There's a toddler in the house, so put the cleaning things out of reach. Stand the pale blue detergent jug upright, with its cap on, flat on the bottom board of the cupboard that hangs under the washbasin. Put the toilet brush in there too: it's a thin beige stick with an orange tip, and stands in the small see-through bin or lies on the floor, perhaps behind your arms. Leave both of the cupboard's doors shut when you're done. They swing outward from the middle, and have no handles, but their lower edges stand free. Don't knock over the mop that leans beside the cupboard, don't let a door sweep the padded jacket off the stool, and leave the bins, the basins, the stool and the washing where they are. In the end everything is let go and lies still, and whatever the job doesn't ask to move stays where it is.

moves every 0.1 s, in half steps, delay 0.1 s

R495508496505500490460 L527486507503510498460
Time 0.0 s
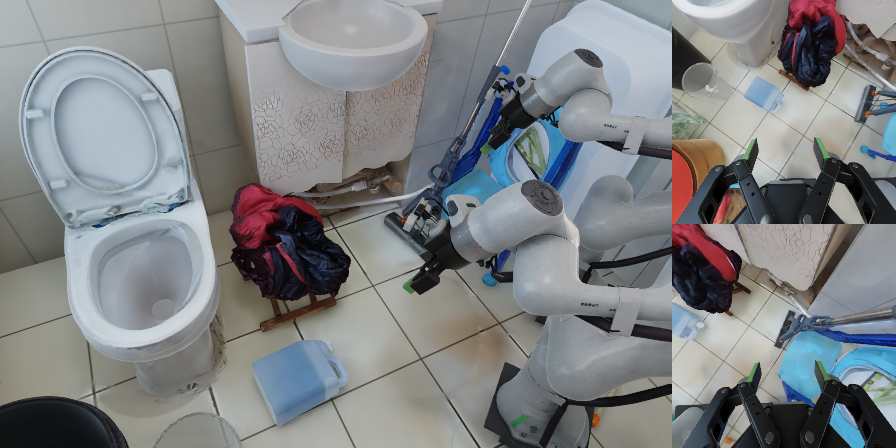C547 R613699523460588526547496588087e736656438 L546698400457587524547499588087e687656346

R492518491511500479460 L554474512510522496460
R488524488513500471460 L573462516513528494460
R487528489516500465460 L591446522518536496477
R484526493518502464460 L600438526521538496493
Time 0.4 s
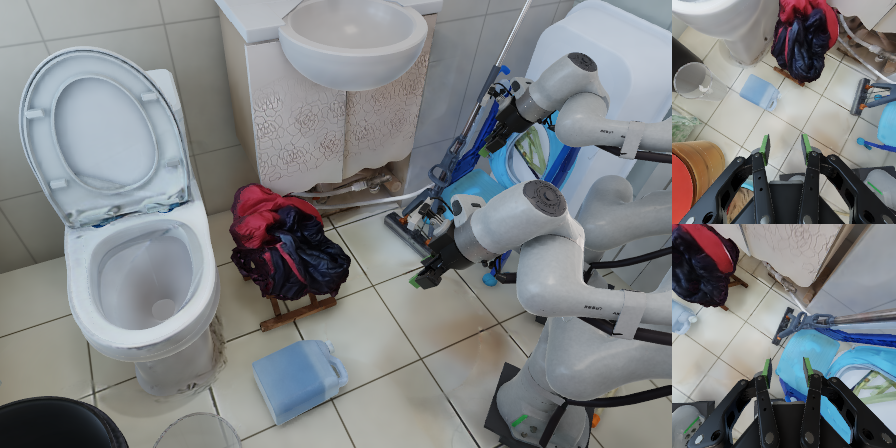C547 R612702521466590528545489589050e734654438 L551698401462588528553496584049e688659343

R485520498518504464460 L600440526521538496500
R484518500518504464465 L600440526521538496500
R484518500519504462481 L602442525521538496500
R484516500518504464493 L596446523518538496500
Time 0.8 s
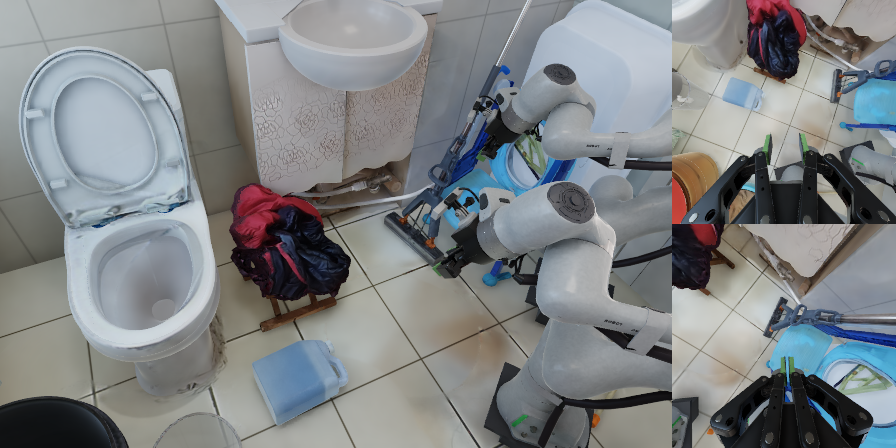C547 R610707518483592536540473587000e727648438 L565690404472586542568487572045e690668333

R483516499518504464500 L599444524518538496500
R481516500518504464500 L599444524520538495500
R481514500519504465500 L595444522520538495500
R479516501519504465500 L597444520520538495500
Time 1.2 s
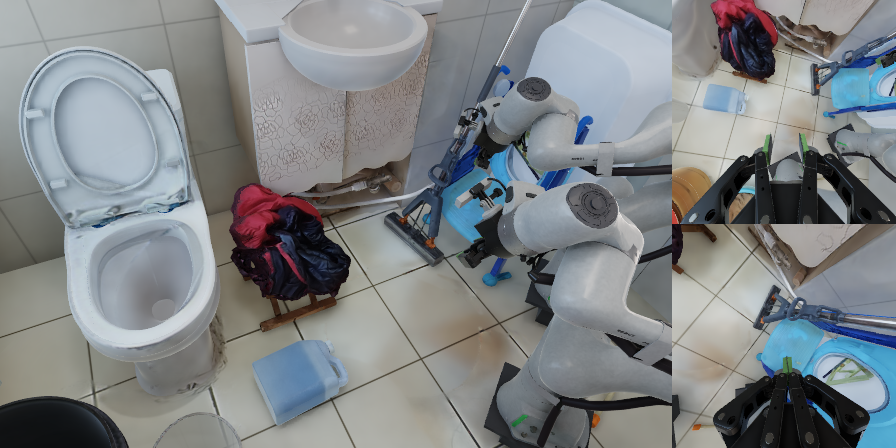C547 R608711516497590543535461585000e720644438 L576684407481584551577481560045e689674327

R478518499519504465500 L599444519520538495500
R478518499519504465500 L596446519518538496500
R474522500519502465500 L599446519518538496500
R471528502519500465500 L602448517518538496500e485534464
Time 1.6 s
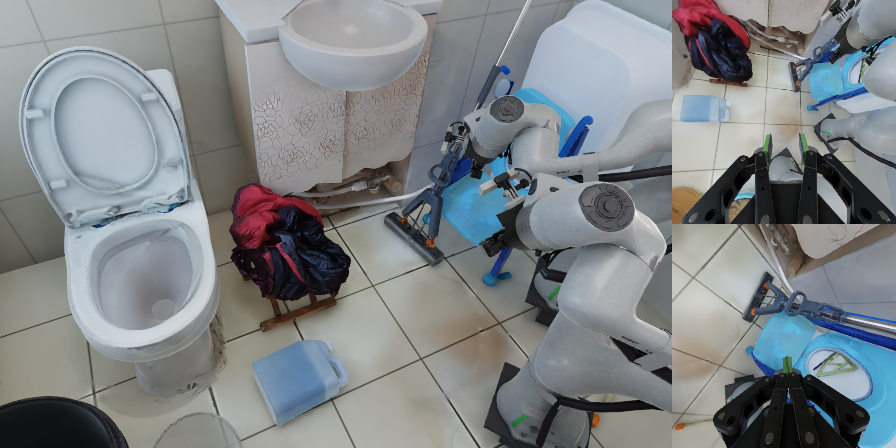C547 R607715514512585551526448581000e710639440 L589678410494581559586474545045e687678321

R469530503518500468500 L598450515517536497500e488530472
R467536504519498470500 L600454514514536496500
R463542504521498469500 L602456513511534498500
R464542506519498470500 L601460516509532499500
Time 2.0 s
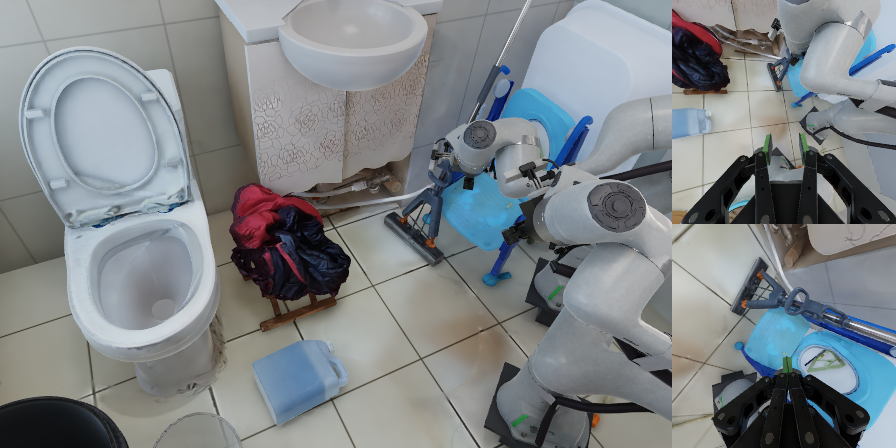C547 R604721513525576560514436576000e697634444 L603672413508576564591468526045e684681317

R461550505519496470500 L604464516504532500500
R456558505520494471500 L606468517503532501500e490514483
R455560507520494471500 L604470516501530502500e493510488
R453568508519492474500 L605474515498528504500
